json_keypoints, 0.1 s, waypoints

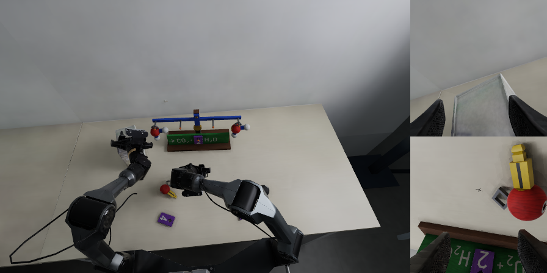R 337 6 93, 50 -23 -83, 9 97 -22, 63. L 476 272 219, 89 35 -27, 17 -84 -52, 59. Camera -87 -25 983, 56 -3 -83, -9 -100 -3
{"right": {"points": [276.6, 33.7, 192.9, 332.9, -35.0, 102.1, 340.5, 46.0, 83.8]}, "left": {"points": [368.9, 229.8, 252.3, 483.0, 239.0, 198.7, 469.5, 305.4, 240.1]}}

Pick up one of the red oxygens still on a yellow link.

{"right": {"points": [261.6, 61.7, 187.6, 329.3, -0.6, 99.9, 330.7, 81.4, 82.8]}, "left": {"points": [368.9, 230.0, 252.9, 482.7, 238.9, 198.3, 469.4, 305.8, 240.4]}}
